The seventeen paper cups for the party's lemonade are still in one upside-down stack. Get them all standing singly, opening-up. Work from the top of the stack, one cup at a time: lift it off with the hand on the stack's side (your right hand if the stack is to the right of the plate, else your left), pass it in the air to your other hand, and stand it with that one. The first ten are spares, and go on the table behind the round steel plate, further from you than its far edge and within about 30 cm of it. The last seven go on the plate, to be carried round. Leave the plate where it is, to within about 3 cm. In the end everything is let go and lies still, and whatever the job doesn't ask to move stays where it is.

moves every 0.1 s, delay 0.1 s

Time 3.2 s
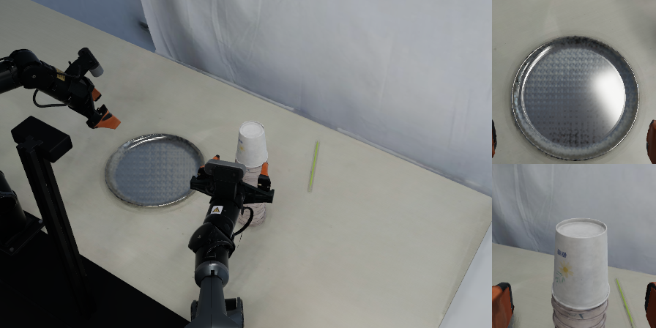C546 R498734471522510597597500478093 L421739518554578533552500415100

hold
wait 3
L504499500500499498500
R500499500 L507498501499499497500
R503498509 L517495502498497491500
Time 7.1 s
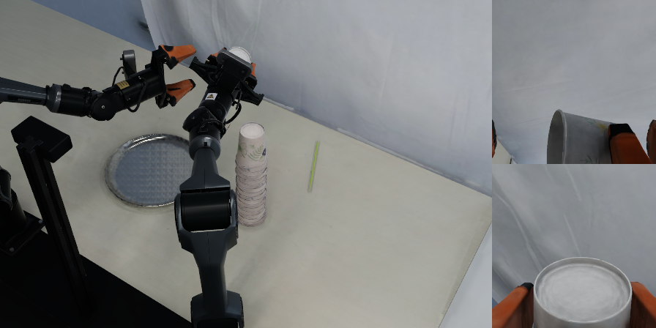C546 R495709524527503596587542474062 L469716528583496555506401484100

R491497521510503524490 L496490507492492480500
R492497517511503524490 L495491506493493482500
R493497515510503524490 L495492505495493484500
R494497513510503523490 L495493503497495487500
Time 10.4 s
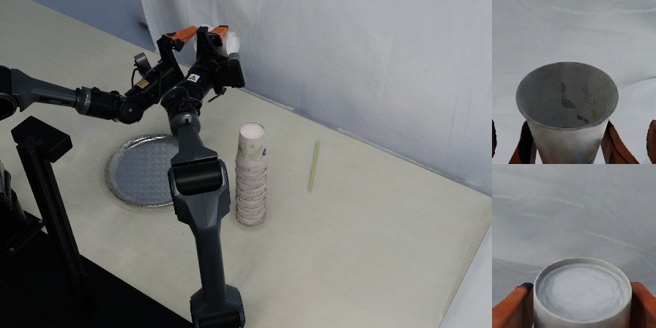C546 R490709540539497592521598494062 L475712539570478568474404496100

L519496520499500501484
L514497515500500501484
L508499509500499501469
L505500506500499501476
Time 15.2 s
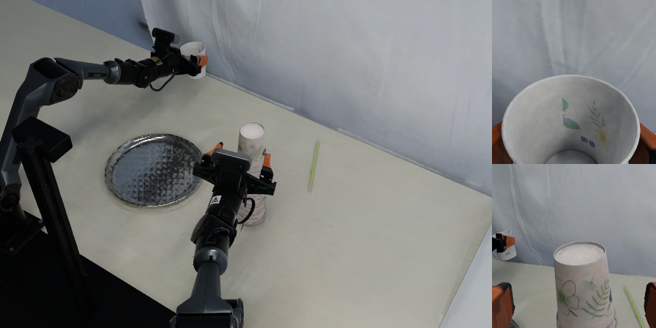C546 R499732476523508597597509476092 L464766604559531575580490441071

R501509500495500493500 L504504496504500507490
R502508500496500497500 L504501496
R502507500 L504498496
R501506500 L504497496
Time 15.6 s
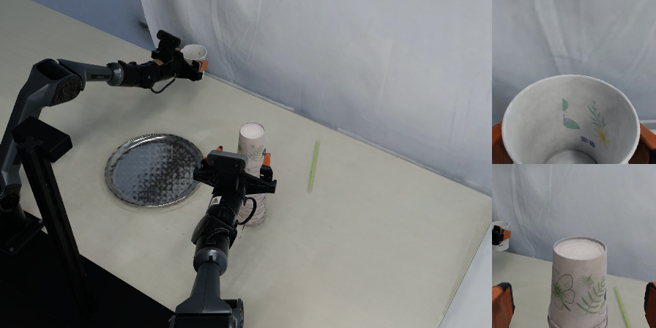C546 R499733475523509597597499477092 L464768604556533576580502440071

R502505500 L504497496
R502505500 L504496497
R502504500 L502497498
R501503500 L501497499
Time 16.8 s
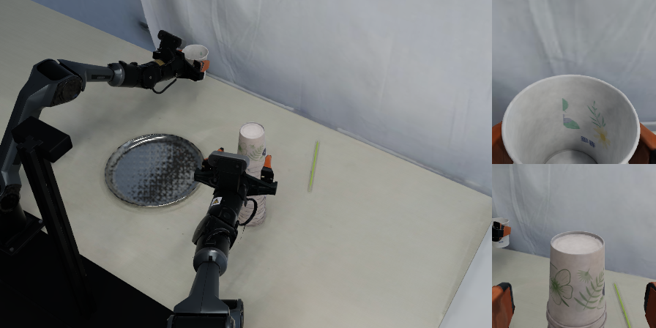C546 R500734475523511597597500477092 L465768603556532576580500440071

R502500507 L500508500
R503500513 L501515501
R506499526 L501530502
R509494535 L502545502
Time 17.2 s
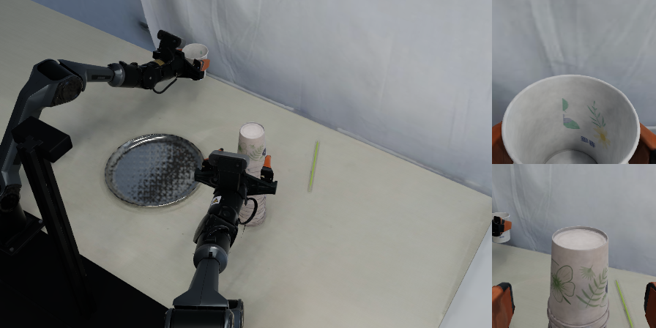C546 R500736477523513597597499477092 L465768604556531577581499441071

R509490534504501500500 L502546501
R509491534504500500500 L501546500
R509494535503500500500 L501544499500501501490
R508492529504500500491 L501537499
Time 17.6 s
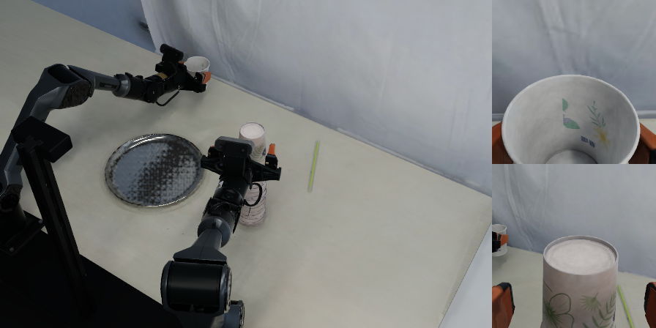C546 R502737488523515596597499477092 L466780605556531577581499441071

R506492522504500500491 L500531498
R504492513504500500487 L500521498
R503492508503501500491 L500514498
R503492505503501500471 L500510498499501502518
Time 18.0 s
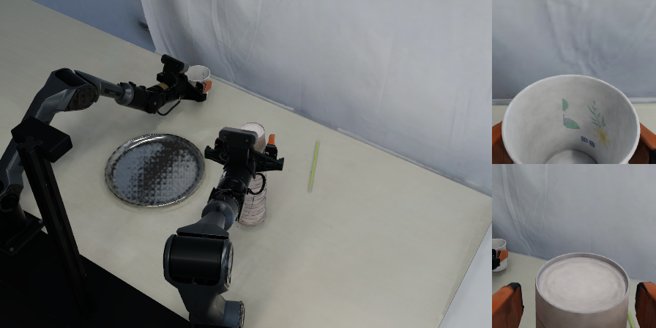C546 R504738494523514596597499477077 L466787605556530577581499441071

R502492504503501500474 L500509498499501502518
R502493504503500500487 L500509498499501502512
R502493504502500500493 L500509498
R501494503502500500493 L500508498
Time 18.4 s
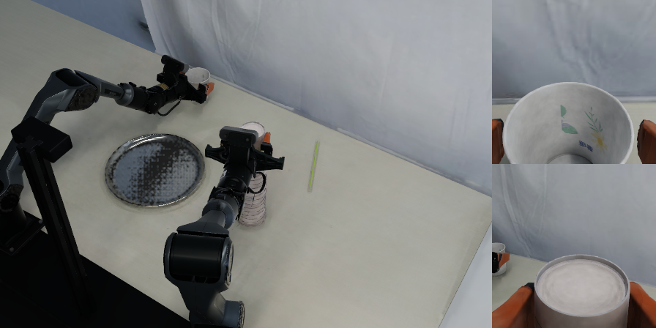C546 R504737495523513596597500477057 L466788605556530577581500441088

R501495502501500499493 L500507498
L500504499
R501491500 L495501494
R500484500 L491498488
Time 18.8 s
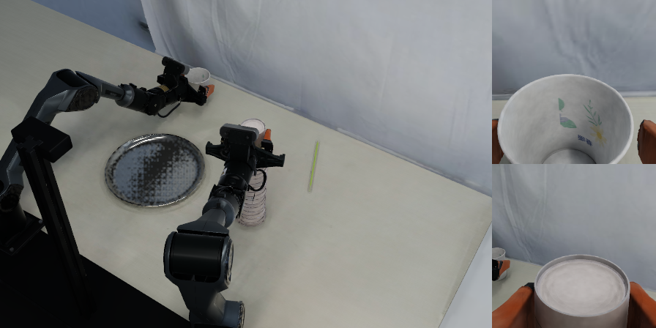C546 R504736496523512597597500477057 L466789604557531576580500440088

R499472499 L487492483
R499463498 L486483481
R500461497 L486479481502500498500
R500460498500500503490 L490470485501500496508
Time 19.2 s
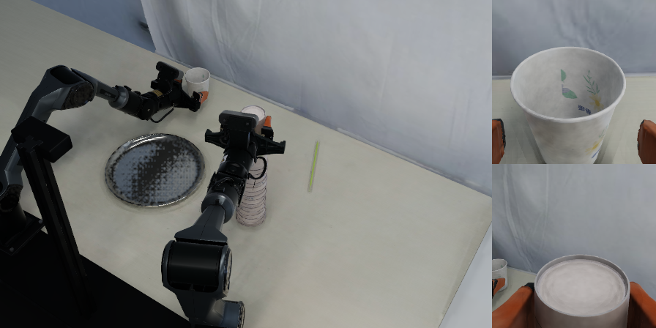C546 R504725497523510597597499477057 L461789598556534575580500440088

R498460500500501504490 L493463490500500494508
R496472505501501507490 L498455491498500491500
R494485509502501509490 L500452490495501488500
R492495511503500511490 L500455488493501488500
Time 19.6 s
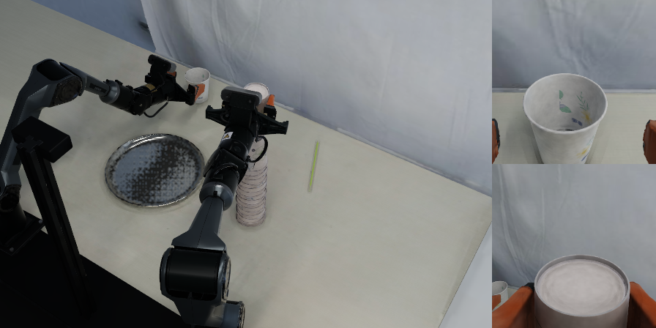C546 R505712498526508596596505474057 L460778594559531575580494440095

R492501513503500511490 L501458484493501488500
R494500514504501511490 L501460481493501488500
R494500514504501512490 L502460478492501488500
R495500509503501509490 L502471483494501492500
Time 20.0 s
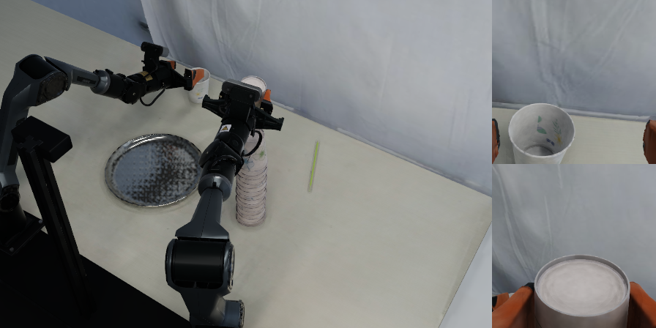C546 R503712502526508596595517473057 L460764589563528572577479440095

R495500509503501509490 L503473481495501492500
R495500511504501509490 L503472477494500491500
R494500513505501511490 L503468472493501489500
R495501509504501508490 L502474479495500491500
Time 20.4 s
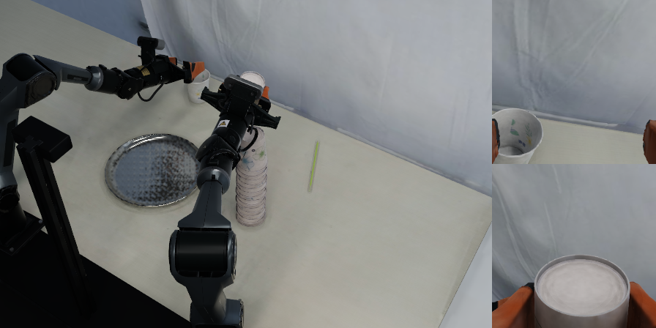C546 R503712506527506596592527472057 L462755582567526570574468441095

R494500509503501508490 L502474479494500490500
R494500510504501509490 L502474475493500490500
R494500512504501511490 L503470470492500488500
R495501509503500508490 L502476478494499491500
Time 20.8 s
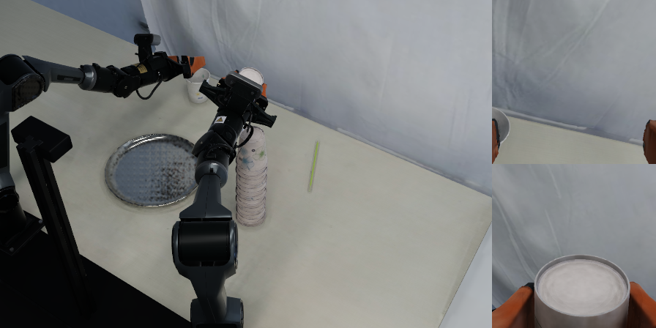C546 R502712509529505596589537471057 L464746574570522567569457442095

R494500510503500508490 L502476478494499491500
R494500511504501510490 L501475475493500490500
R493500513505501511490 L502471470493500489500
R495501509503501509490 L501477478495500491500
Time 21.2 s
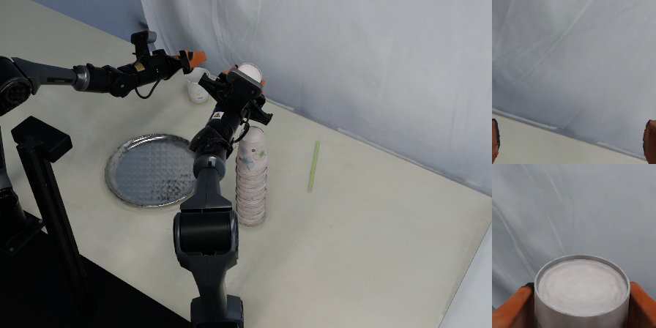C546 R501712513530504595585544471057 L465739567572519566564447445095

R495501510504501509490 L502477478494500490500
R494500512504501510490 L502476475493500489500
R493500512505501511490 L502475474492500489500
R492501515505501513490 L503474471491501486500
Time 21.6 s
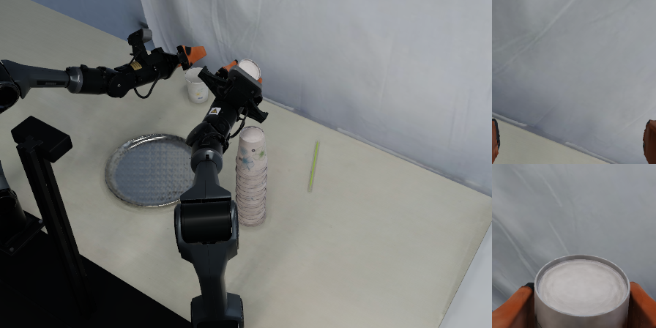C546 R500712517533502595578556472057 L467730557575514564556435449095

R492501517506502515490 L503474469491501484500
R492501520507502517490 L503477469489501482500
R492501520507502517490 L502477471489500481500
R492500520507502517490 L501481476489500480500
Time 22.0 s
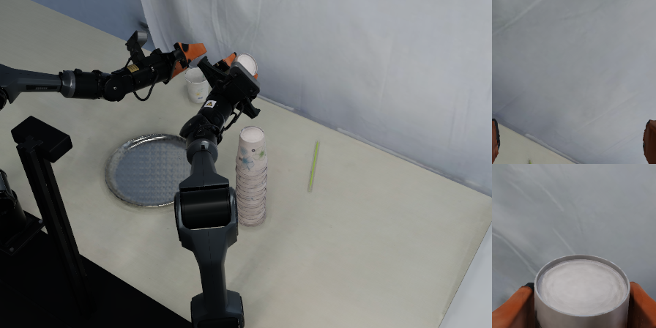C546 R498712523535501593567569474057 L469723547578508561543421455095

R492500519507502517490 L500484478489500480500
R492501517508502518490 L500487481489500480500
R492501516508502518490 L500489483489500480500
R493501513507502517490 L499491485489500480500
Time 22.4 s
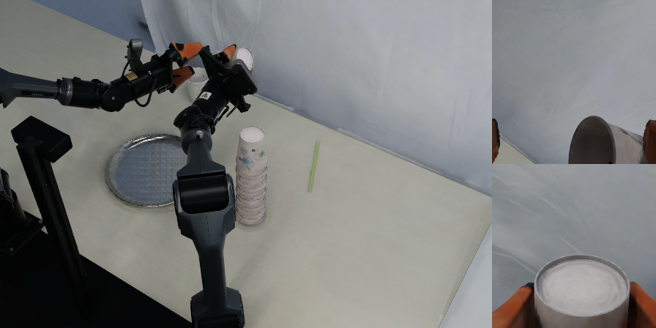C546 R497713530539499592552583479057 L471719539580499560524409466095

R494500512507502517490 L499493488489500480500
R495500507504501512490 L498496493493500486500
R495500506505501512490 L499498494493500486500
R494501506505501512490 L500500494493501486500
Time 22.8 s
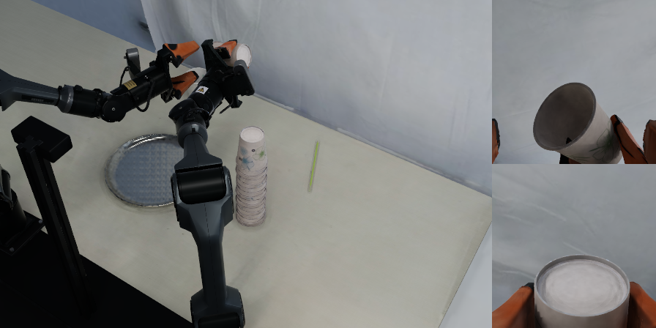C546 R496713534543499590536592483057 L471717534579489561505403477095

R494501505504501510490 L501500495494501489500
R494501505504501512490 L501500495493501488500
R495501505505501514490 L501500494493501486500
R495500505506501513490 L501500493493500486500
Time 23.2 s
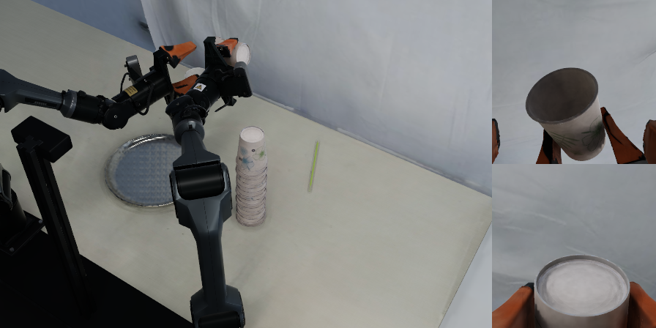C546 R496713535545500589526596487057 L471717533578484561493402484095

R494501505505501511490 L500501493494500488500
R494501503502500507490 L499501496497500493500
R495501501501499504490 L498501500498499497500
R495500500 L499502502
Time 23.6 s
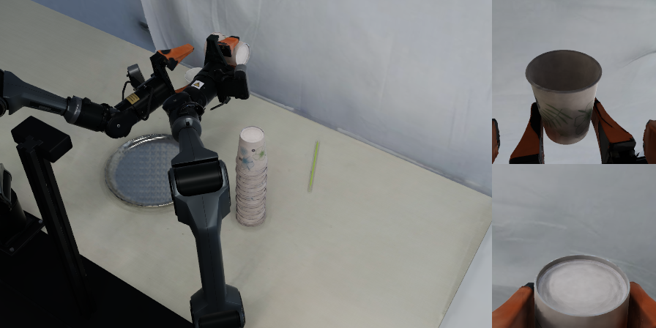C546 R495713537548500588513599492057 L472717530576477561478403491095

R495500500 L499502502
R495500500 L499501502
R495500500 L499501502
R496500500 L499501502
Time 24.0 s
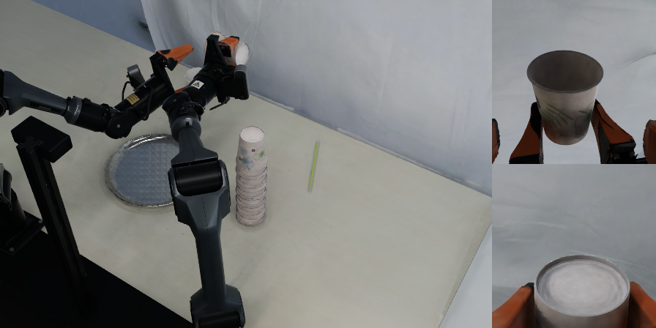C546 R495713537548501588512599493057 L471717530576478561478403492095

R497500500
R497500500
hold
hold
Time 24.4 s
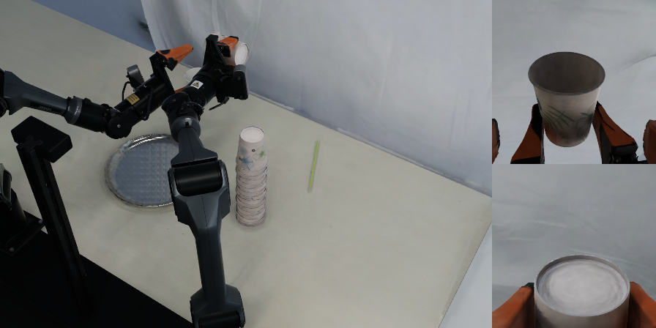C546 R494713537547501588512599493057 L471717530575478562478403492096

hold
hold
L506499506
L511498511
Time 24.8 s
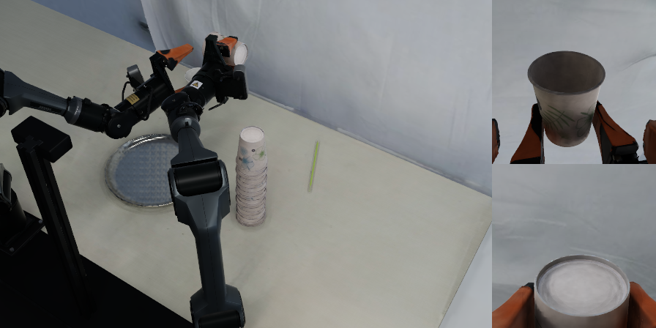C546 R494713537547501588512599493057 L471717530575478562478403492096

L521494519
L528491525
L527491523
L526491521
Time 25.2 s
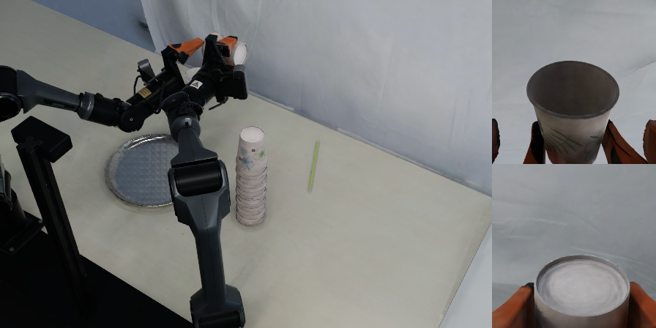C546 R494713537547501588512599493057 L478717536574478563478403491096

L526490520
L521491516500502500488
L515492512501502500488
L509495507501502500470
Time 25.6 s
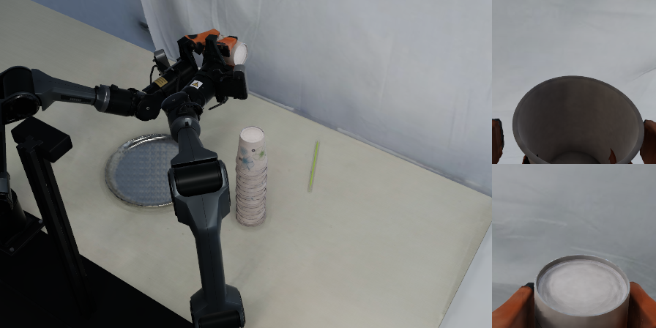C546 R494713537547501588512599493057 L485715543575478563478403492087

L505495503500501500476
L502496501500501500488
L502498501500501500494
L502498501499501500494
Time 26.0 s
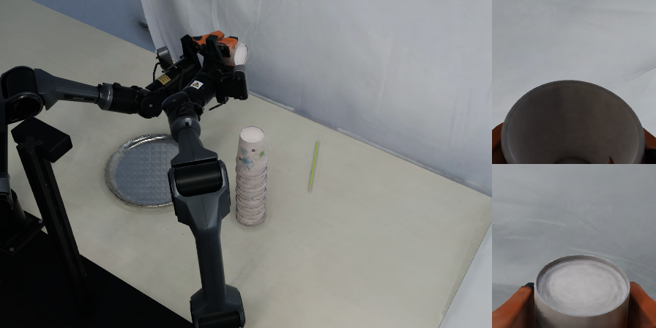C546 R494713537547501588512599493057 L487714544575477562478403491067

L502498501499501500494
R500499500500500500536 L501498502499501500504
R499499499500500499536 L500498502
R497500492499499497524 L496502505501500502500
R498500485498500496505 L492504507504500504500
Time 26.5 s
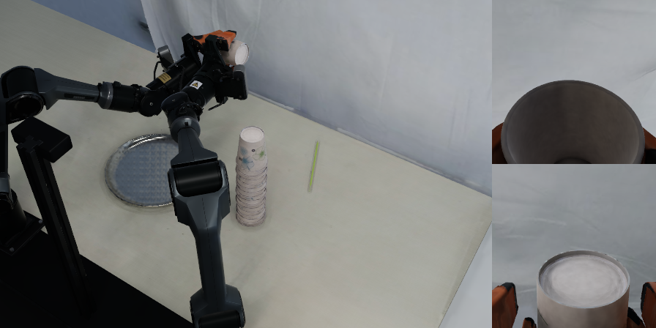C546 R494713537546501589512599493089 L487714544576479562479403492067

R498500472496499491500 L489514514507500508500
R499499463494499488500 L488523520509500512500
R501499467495499488500 L490521517508500512500
R504498465496500488500 L497524518508500512500
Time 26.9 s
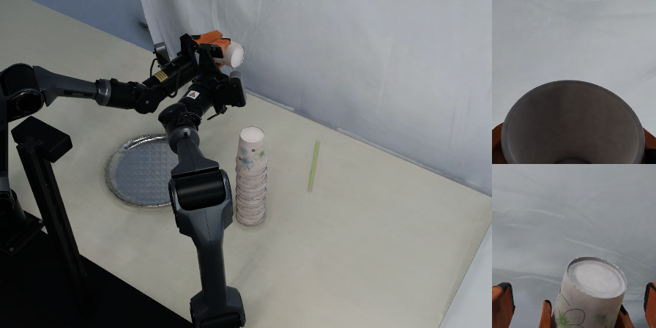C546 R492713528543502590520597488091 L484718550577481560488402485067

R506500462496500487500 L504529518508500513500
R507500462495500487500 L506530519508500513500
R509499460495500486500 L508529520509500514500
R511499459495499486500 L509525521511500514500
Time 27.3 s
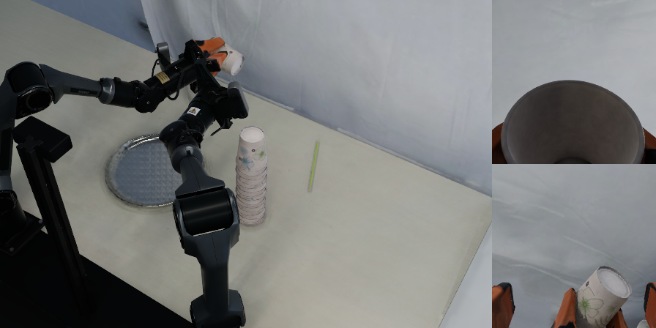C546 R492713515541501591533593484091 L485728557580488559502402478067

R510501462495499487500 L509522519511500512500
R509503462494498487500 L510523520511500513500
R508505461493498487500 L510524521511499513500
R508506464494498487500 L510523520510499512500
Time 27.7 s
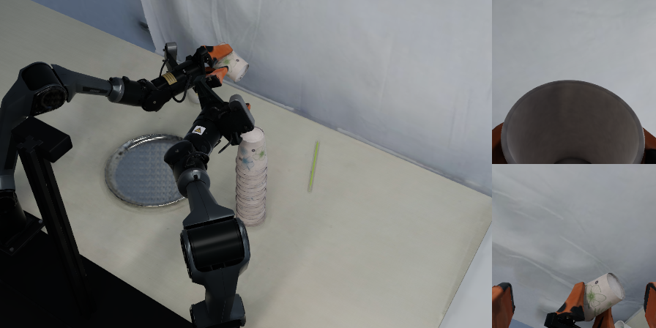C546 R494712503539500592545587481091 L487736563581493558514406469067

R509513465493499487500 L510524521511500514500
R509519465492498486500 L511526523512500515500
R508518473493499488500 L509520519510500512500
R508521476493499487500 L508520518511500514500
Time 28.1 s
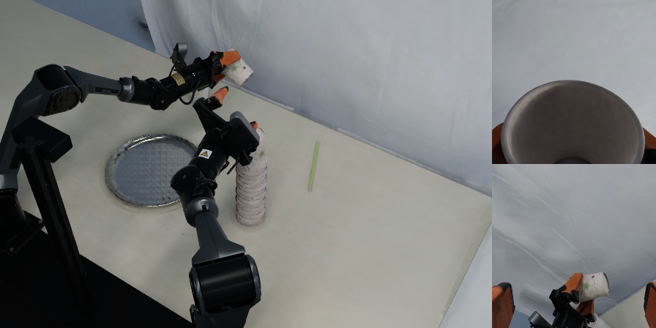C546 R496715489535501594559577477091 L491746572581501558530414459067

R507524477493498485500 L509520518512500516500
R507527480492497483500 L509520518514500518500
R505527484491497482500 L508521517514499519500
R504525488491497481500 L506519514514499519500
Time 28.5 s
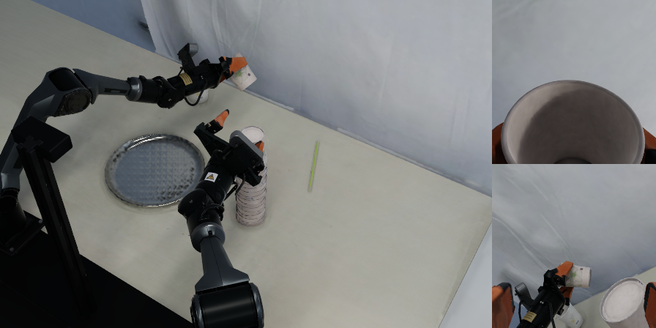C546 R498722481532503595572565474091 L494754578581509558545426449067

R504523491491497481500 L505517512514500519500
R504521493491497481500 L504514510514499518500
R503519495491497481500 L503512509514499518500
R502516496491497482500 L502510507514499518500
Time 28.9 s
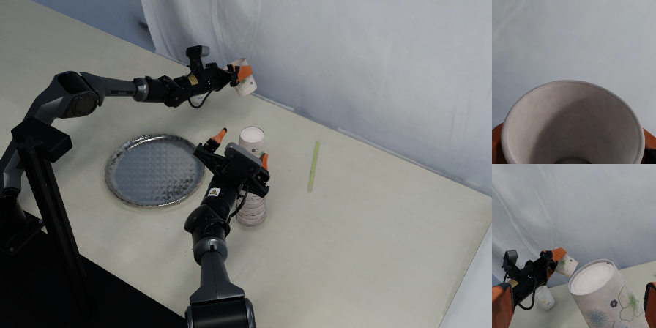C546 R499729478528506596585546473091 L496761582578517560559447439067

R503514497492497482500 L502508505513499518500
R503510498494499488500 L502504502509499512500
R503509499494499488500 L502503501509500512500
R503509500493498486500 L503503499510500514500
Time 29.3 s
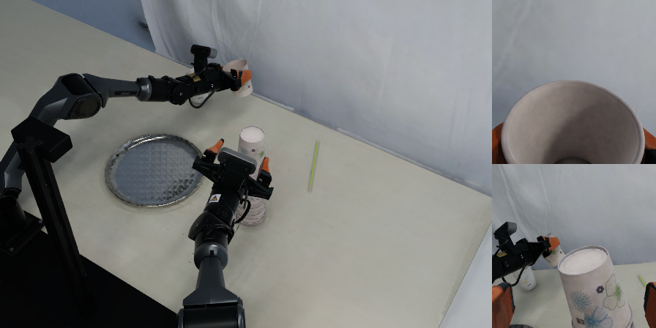C546 R499733477525509596592528474091 L496765585574524563568468434067

R503508500495499489500 L504502497508500511500
R503508500494498488500 L503502497509500512500
R504508500493498486500 L503502497509499513500
R503509500493499486500 L502503497510500514500
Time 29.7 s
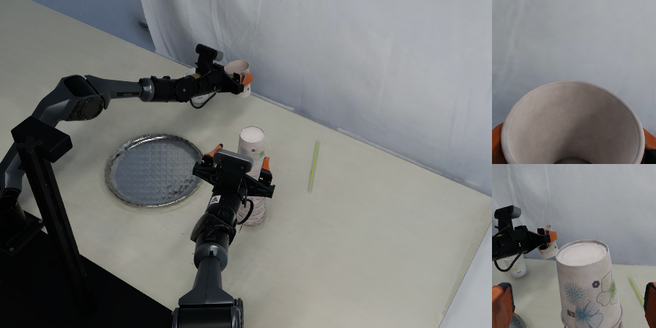C546 R499735477523512597596513476091 L496766586570528566571485431067

R502508500494499488500 L502503497508500512500
R504505500497500493500 L502502497504500507500
R504505500498501498500 L502500497502500503500
R503504500 L502498497
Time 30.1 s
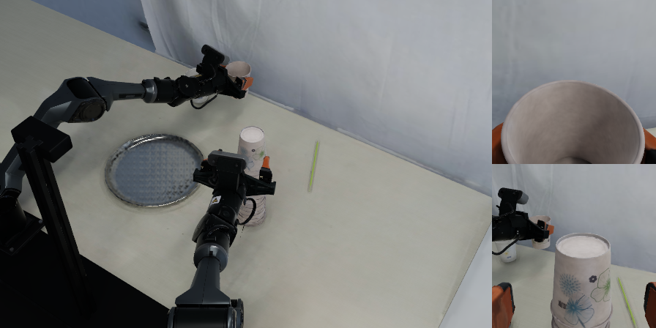C546 R499736477522514597598500478091 L496768586567531568571500430067

R503503500 L503497496
R504503500 L503497496
R504503500 L503497496
R502502500 L502497497
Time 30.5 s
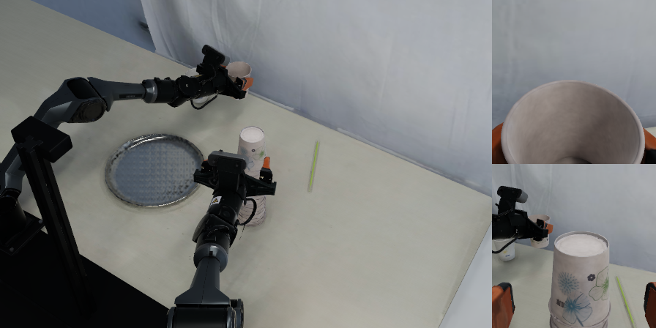C546 R499737477522514596597499477091 L496768585567531568571500430067

R502501500 L501497499
L500497500
L499497501
L499498501
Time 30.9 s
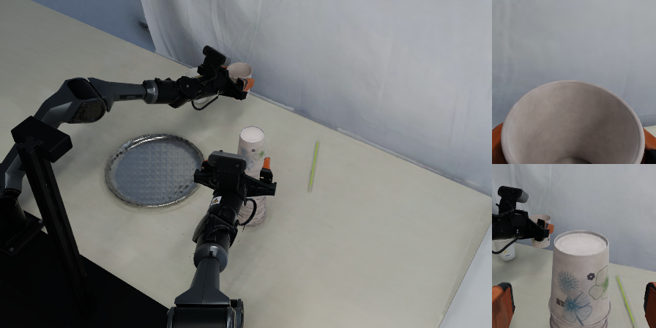C546 R499737477523514596597500477091 L497768585567531568571500430067

L499498501
hold
hold
R502499506 L500506501
R504499513 L501513502
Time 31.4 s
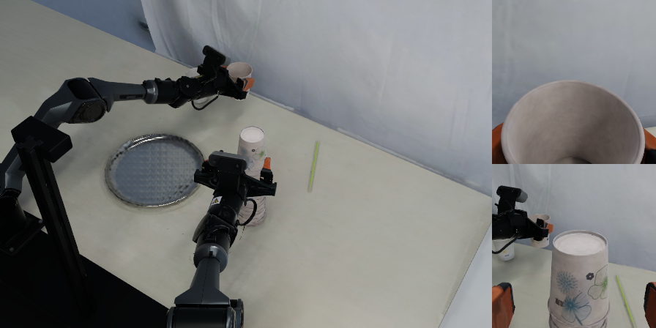C546 R499737477523514596597500477091 L497768585567531568571500430067

R507498526 L503528503
R508495536 L504542504
R507492534 L503541503
R506493533503499499500 L503539503
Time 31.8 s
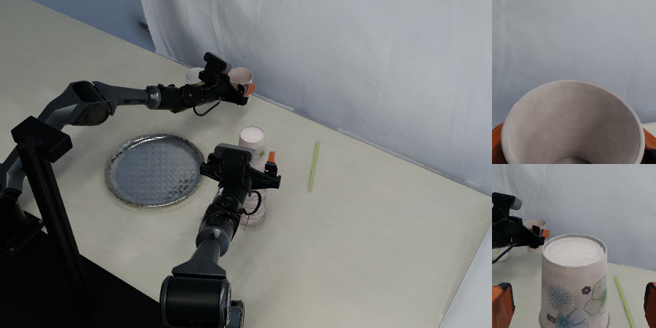C546 R502739484524517596597500476091 L498775586566531568572500430067

R506496534 L502536503
R505496529502499499491 L502529503
R504495522502499500491 L501524502
R502495513502499500486 L500514501
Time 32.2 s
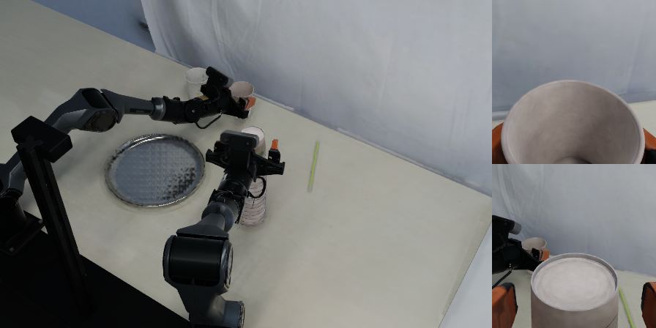C546 R504740494524517596597500476086 L498786586566531568571500430067

R500494508502499500490 L500507501
R499494505502500499472 L500503501500500500518
R499494504502500499476 L500503501500500500518
R499494504502500499488 L500504501500500500511
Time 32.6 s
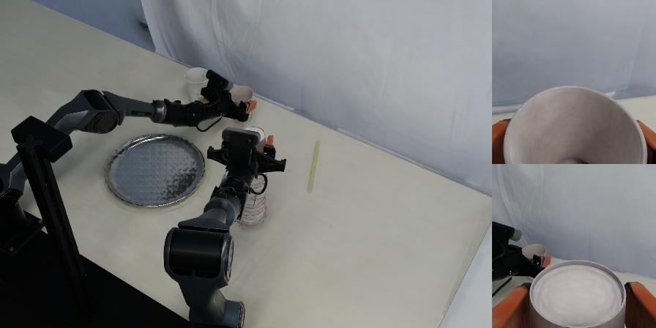C546 R505740495524516596597500476059 L498788586566531568572500430078

R499495504501499499494 L499504501
R498495503501499499494 L499504501
R498497502501499499494 L499503500
R499499501500499500504 L500502500
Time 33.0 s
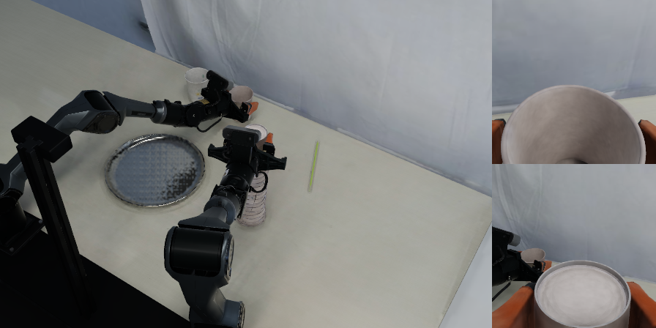C546 R505739496524515596597500475056 L498788586567531568571500430084

R499491501 L495499495
R499483500 L490497490
R499472499 L484493485500500500505
R500463498 L483488481500500500505
